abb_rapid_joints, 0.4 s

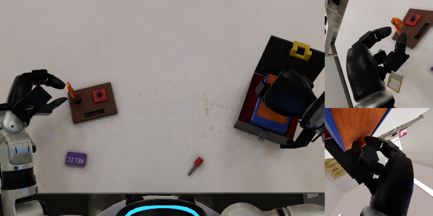R joints -53 -95 82 5 -50 -18 -41, 312 -275 109, 58 -25 -78, 37 93 -2, 13, tips 6 76 128, 5 96 125, -40 44 61. L joints -5 37 11 -4 4 30 -28, 327 219 85, 20 -81 -55, -97 -24 0, 24, tips -2 -71 130, -2 -99 132, -41 -42 56. Camera 0 -15 874, 34 0 -94, -2 -100 -1
T_ROB_R: MoveAbsJ [-53.1,-94.9,82.4,5.2,-50.1,-17.5,-40.7], vmax, fine, tool0;
T_ROB_R: g_MoveTo 13.0;
T_ROB_R: Set_thumb [6.0,75.8,128.4];
T_ROB_R: Set_index [4.6,96.5,124.9];
T_ROB_R: Set_middle [-40.2,44.3,60.9];
T_ROB_L: MoveAbsJ [-4.6,36.9,10.5,-3.6,4.3,29.6,-27.9], vmax, fine, tool0;
T_ROB_L: g_MoveTo 23.8;
T_ROB_L: Set_thumb [-2.4,-70.9,130.1];
T_ROB_L: Set_index [-2.3,-98.9,132.4];
T_ROB_L: Set_middle [-40.8,-41.9,55.8];

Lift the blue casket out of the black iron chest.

T_ROB_R: MoveAbsJ [-56.2,-101.6,79.6,-7.3,-44.7,-16.6,-31.6], vmax, fine, tool0;
T_ROB_R: g_MoveTo 0.0;
T_ROB_R: Set_thumb [6.0,75.7,128.4];
T_ROB_R: Set_index [4.5,96.6,124.9];
T_ROB_L: MoveAbsJ [-11.4,43.4,9.1,-20.2,2.5,51.1,-34.4], vmax, fine, tool0;
T_ROB_L: g_MoveTo 52.0;
T_ROB_L: Set_thumb [-3.9,-63.0,131.6];
T_ROB_L: Set_index [-4.2,-106.3,134.1];
